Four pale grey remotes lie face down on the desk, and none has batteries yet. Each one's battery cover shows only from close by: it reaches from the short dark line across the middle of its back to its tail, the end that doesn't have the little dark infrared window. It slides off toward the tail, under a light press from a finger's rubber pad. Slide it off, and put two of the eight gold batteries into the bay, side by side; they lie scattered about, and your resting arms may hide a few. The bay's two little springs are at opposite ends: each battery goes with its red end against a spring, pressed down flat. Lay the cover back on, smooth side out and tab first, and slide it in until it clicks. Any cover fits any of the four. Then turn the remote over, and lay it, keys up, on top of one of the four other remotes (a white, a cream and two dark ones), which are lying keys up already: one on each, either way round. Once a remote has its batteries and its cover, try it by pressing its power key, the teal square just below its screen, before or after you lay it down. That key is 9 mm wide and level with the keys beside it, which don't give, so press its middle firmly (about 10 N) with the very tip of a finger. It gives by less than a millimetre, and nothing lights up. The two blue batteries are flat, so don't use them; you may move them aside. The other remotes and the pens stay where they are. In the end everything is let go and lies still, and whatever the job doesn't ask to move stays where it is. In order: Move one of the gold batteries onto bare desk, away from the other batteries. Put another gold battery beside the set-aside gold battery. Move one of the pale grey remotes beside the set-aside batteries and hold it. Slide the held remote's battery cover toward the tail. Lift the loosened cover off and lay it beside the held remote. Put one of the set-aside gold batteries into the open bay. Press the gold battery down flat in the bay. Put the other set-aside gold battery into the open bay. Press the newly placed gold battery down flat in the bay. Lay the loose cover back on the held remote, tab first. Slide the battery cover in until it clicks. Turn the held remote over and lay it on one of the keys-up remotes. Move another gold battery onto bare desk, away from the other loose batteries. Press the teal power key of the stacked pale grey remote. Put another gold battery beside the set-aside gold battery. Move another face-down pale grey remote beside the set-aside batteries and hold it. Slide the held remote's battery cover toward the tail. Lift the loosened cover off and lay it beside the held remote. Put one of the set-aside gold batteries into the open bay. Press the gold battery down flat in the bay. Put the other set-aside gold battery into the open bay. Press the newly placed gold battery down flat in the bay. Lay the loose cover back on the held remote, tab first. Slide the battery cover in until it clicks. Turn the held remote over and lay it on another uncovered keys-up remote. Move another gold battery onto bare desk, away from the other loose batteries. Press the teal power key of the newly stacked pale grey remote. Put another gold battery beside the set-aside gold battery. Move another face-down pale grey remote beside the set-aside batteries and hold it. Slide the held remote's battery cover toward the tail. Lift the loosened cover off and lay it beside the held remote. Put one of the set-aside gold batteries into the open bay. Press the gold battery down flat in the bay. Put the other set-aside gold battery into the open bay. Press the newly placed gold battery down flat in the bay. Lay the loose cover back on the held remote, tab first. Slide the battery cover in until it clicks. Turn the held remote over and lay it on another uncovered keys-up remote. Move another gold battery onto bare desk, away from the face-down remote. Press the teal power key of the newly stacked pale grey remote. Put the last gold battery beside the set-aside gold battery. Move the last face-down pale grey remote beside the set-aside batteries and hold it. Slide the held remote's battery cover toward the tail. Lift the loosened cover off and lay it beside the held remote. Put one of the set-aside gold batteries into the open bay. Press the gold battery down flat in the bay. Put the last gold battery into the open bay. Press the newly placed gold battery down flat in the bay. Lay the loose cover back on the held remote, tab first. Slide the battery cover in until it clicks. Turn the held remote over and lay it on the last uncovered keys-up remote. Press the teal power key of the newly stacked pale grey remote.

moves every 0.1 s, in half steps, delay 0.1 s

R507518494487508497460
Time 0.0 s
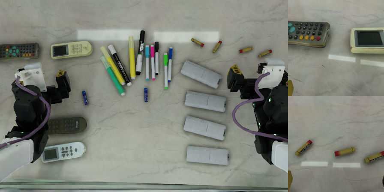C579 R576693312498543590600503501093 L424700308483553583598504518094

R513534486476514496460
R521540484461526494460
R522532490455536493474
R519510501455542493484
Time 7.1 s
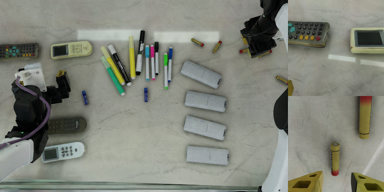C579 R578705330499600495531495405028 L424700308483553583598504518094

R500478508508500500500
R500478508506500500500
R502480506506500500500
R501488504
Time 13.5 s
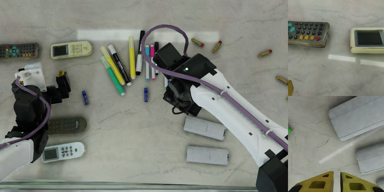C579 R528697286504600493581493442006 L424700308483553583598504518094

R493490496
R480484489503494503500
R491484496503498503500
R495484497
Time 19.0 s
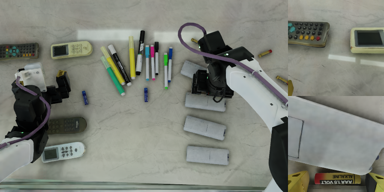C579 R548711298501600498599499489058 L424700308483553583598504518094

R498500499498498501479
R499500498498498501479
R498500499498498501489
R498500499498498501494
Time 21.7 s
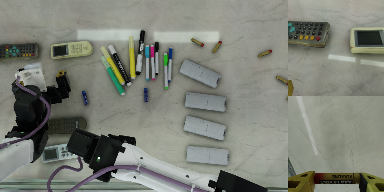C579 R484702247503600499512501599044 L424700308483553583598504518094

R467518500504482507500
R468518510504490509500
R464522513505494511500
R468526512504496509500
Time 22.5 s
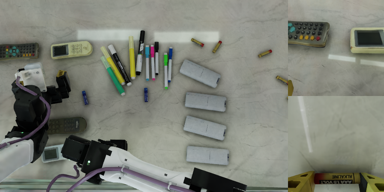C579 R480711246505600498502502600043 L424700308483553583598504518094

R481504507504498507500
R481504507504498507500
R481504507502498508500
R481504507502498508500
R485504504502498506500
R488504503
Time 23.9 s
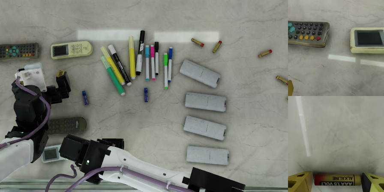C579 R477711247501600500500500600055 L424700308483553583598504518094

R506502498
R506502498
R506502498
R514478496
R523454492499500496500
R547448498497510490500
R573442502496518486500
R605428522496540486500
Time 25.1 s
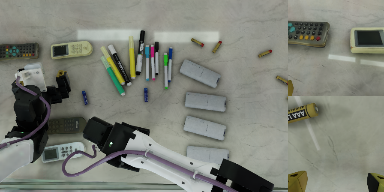C579 R496705255508600496529501596061 L424700308483553583598504518094

R630438586509608510500
R639446575505608503500
R651448564501608498500
R650452562501606498500
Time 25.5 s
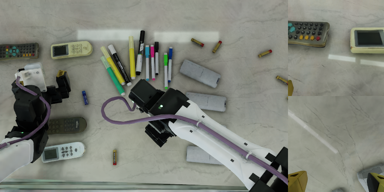C579 R519701271505600496575499567061 L424700308483553583598504518094

R649454558499606498500
R642460569499606498500
R634464579502606499500
R631464582502606499500
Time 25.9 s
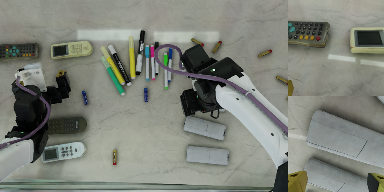C579 R540699284504600494597497524061 L424700308483553583598504518094

R629470584502606499500
R633480573498606499500
R633484567496606499500
R629486566496604499500
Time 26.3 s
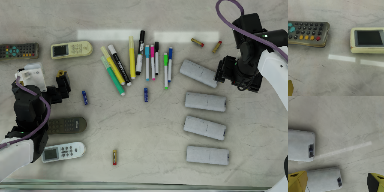C579 R566698303502600495593497464061 L424700308483553583598504518094

R625486567496604499500
R603490554496590499500
R583492542494578502500
R549492529499554502500
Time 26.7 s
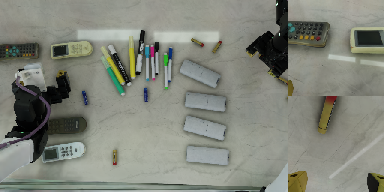C579 R585701316501600496568496427061 L424700308483553583598504518094

R526492528504536501500
R507488513504522501500
R501484510504514501500
R500480506505510503500
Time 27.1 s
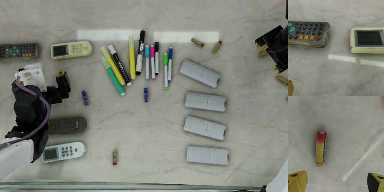C579 R592704321500600495552496415061 L424700308483553583598504518094

R500476506505508503500
R500474506505508503500
R499474504504508501500
R501476504504508501500
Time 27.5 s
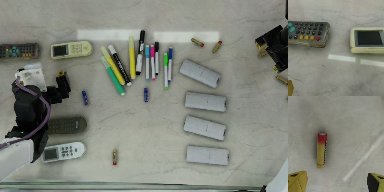C579 R592704322500600495552496415061 L424700308483553583598504518094

R500478500502506501500
R499480498
R499482496
R500486494
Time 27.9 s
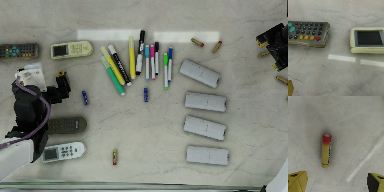C579 R592703323500600497549498413061 L424700308483553583598504518094

R500488492
R501488496
R499488498
R500488500
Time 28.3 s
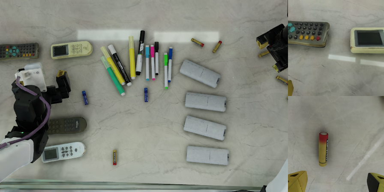C579 R592703322500600496549497413061 L424700308483553583598504518094

R501488502
R501490502
R501492502
R501496502
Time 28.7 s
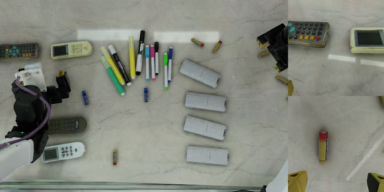C579 R592702322500600496549497413061 L424700308483553583598504518094

hold
hold
hold
R498502501500500500466
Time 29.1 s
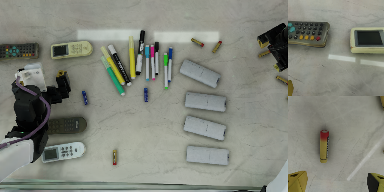C579 R592701322500600497549497413061 L424700308483553583598504518094

R496502501500500500466
R497506503500502500483
R498510507
R497518513502508499500
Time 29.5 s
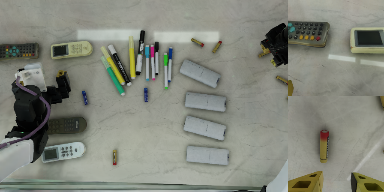C579 R592701322500600497549498413028 L424700308483553583598504518094

R499526519502512499500
R500534525502514499500
R499544529502514499500
R501556527500510500500
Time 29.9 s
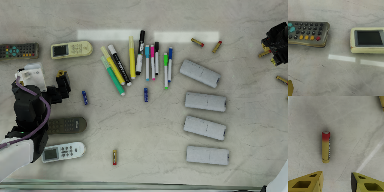C579 R592701323500600499545499411028 L424700308483553583598504518094

R500570523496506501500
R499572519496504501500
R499568519
R498558517
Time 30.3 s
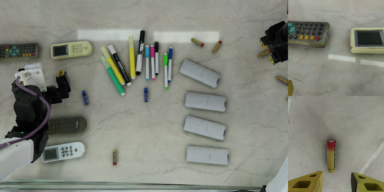C579 R592704325500600499543499410028 L424700308483553583598504518094

R497554513
R498552509
R498552507494502502500
R497552505494502500500
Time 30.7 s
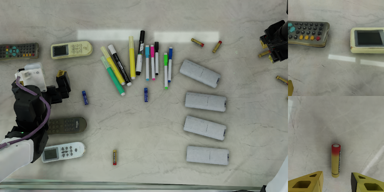C579 R593705327500600501542500409028 L424700308483553583598504518094

R497550505494502500500
R497546505
R497538505
R497522505
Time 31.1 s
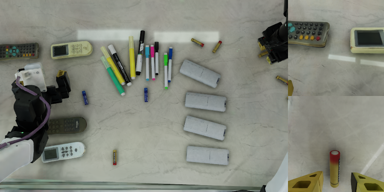C579 R593709327500600498542499409028 L424700308483553583598504518094

R497506505
R499500504
hold
hold
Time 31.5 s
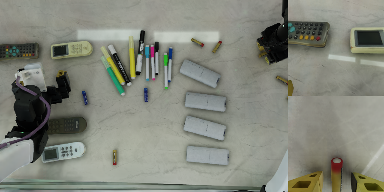C579 R593711327500600498541498409028 L424700308483553583598504518094

hold
hold
R499502498498500501479
R499500498498500501479
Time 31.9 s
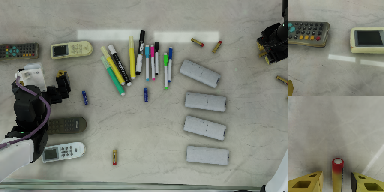C579 R593711328500600498541498409022 L424700308483553583598504518094

R499500496498500501490
R498500494
R498500494
R498500494
R498476486
R496450478
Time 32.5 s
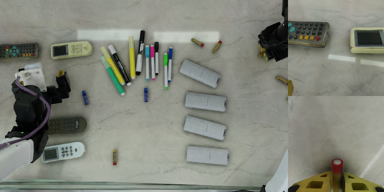C579 R593711328500600498541499409009 L424700308483553583598504518094

R485446458492496502500
R475442444490492503500
R450432441500482500500
R427426441510474499500
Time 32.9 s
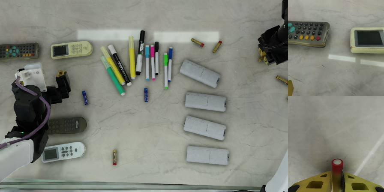C579 R591710323499600493542494409009 L424700308483553583598504518094

R398426425512462499500
R384432421516456500500
R379442409515452502500
R378450404515450502500
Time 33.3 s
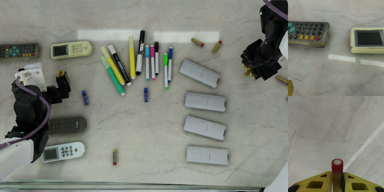C579 R575702308500600491557493418009 L424700308483553583598504518094

R378458404513450503500
R377464402513450503500
R377474402511452503500
R378480397511454503500
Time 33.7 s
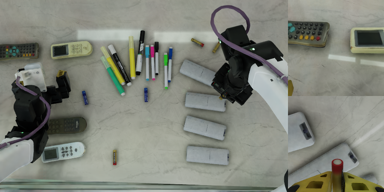C579 R554697290502600493577494437009 L424700308483553583598504518094

R379488399510456506500
R378492397510458506500
R371498408510460508500
R360502414510462508500
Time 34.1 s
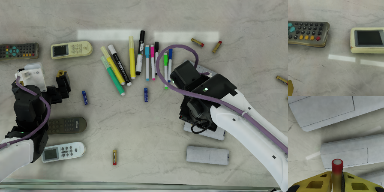C579 R532697272504600494592494462009 L424700308483553583598504518094

R361508412508464508500
R362516408506464507500
R372522413506468507500
R380522420506470507500
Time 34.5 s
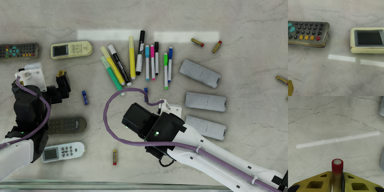C579 R511700255505600496599495487009 L424700308483553583598504518094

R403520447504478509500
R423518466504486507500
R452516490504494507500
R466516503504498507500
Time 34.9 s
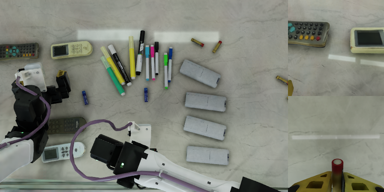C579 R497704244505600497600495501009 L424700308483553583598504518094

R473518507504500507500
R473524507504500507500
R471526508504500507500
R471524508504500507500
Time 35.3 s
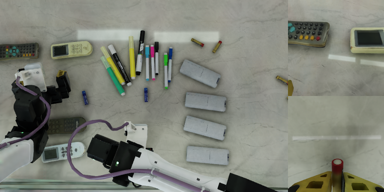C579 R495708245505600497600495501009 L424700308483553583598504518094

R475516507504500507500
R477508506504498507500
R479502506504498507500
R483502505504498507500
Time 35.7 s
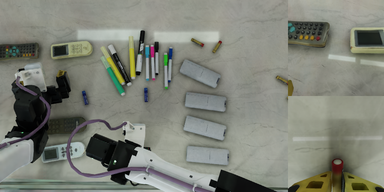C579 R493711245505600497600495500009 L424700308483553583598504518094

R485502504503498505500
R485502504503498505500
R485502504503498505500
R486500504503498505500
R490502503
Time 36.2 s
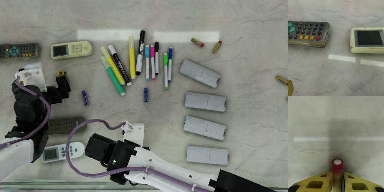C579 R492711246503600498600497500010 L424700308483553583598504518094

R494502502
hold
hold
hold
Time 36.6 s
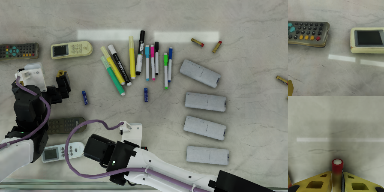C579 R491711246501600499600499501010 L424700308483553583598504518094

R504500501
R504500501
R504500501
R504502501
hold
hold
R504500499
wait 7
R504502499500500500540
R504500499500500500540
R500502500498500501540
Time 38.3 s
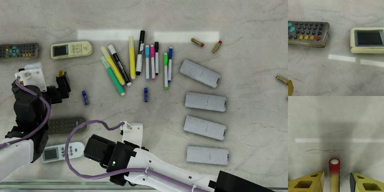C579 R492711246503600499600497501037 L424700308483553583598504518094

R494502500499500502518
R492502500499500502509
R493502498
R493502498
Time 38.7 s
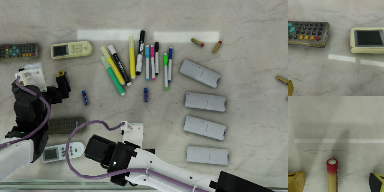C579 R492711246503600500600497501065 L424700308483553583598504518094

R494502500
R501480496
R509456494
R535450491499494496500
R561444486502486491500
R571434496513470501500
R573430510525456510500
R583434516531440517500
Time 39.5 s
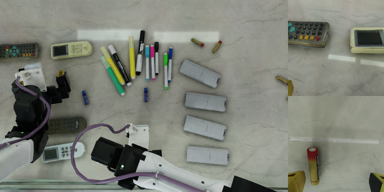C579 R499707244504600501600496508065 L424700308483553583598504518094

R584442520535430522500
R594452519536426520500
R597458522536424520500
R592466520532426521500
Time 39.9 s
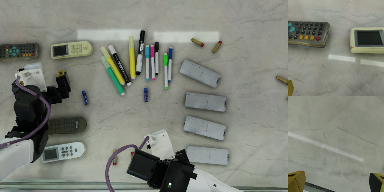C579 R516702243494599513592500540065 L424700308483553583598504518094

R586472513527424524500
R582480497519424524500
R576484482511424526500
R562486476508426529500
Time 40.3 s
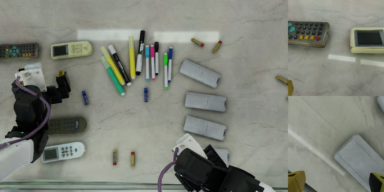C579 R532701244483597519577501564065 L424700308483553583598504518094

R555486471506428530500
R544488470505432528500
R535488468505436528500
R528490464501440527500
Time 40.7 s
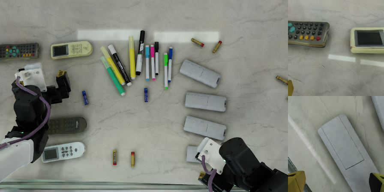C579 R545699244464592516556508582065 L424700308483553583598504518094

R523494463499444527500
R520478474506446530500
R518462489514446531500
R521460494516446529500
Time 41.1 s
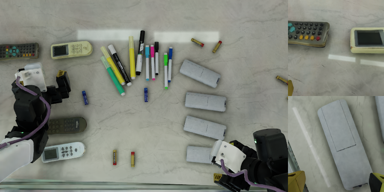C579 R552699244454588510541511590065 L424700308483553583598504518094

R524458504522444529500
R520468505524448527500
R515476502525452525500
R502488506526462520500
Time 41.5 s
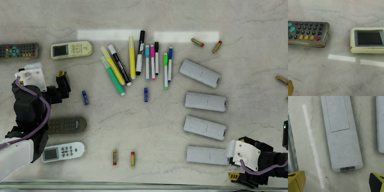C579 R560699245445584502523513596065 L424700308483553583598504518094

R495494514527472516500
R489492515522482513500
R490488519519492510500
R489486513513498511500
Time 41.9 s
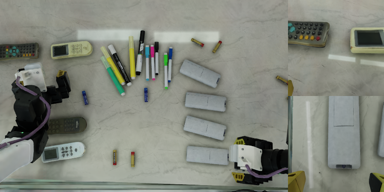C579 R561701247442582500509506599065 L424700308483553583598504518094

R487484507509500510500
R486484504505500511500
R487484499505502511500
R487482499503502512500
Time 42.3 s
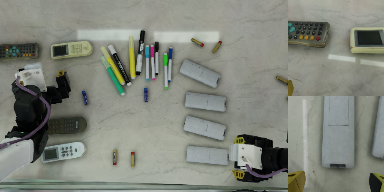C579 R561701248443582502507502600065 L424700308483553583598504518094

R485482500503502512500
R487484497503502510500
R491486496502502508500
R494490493
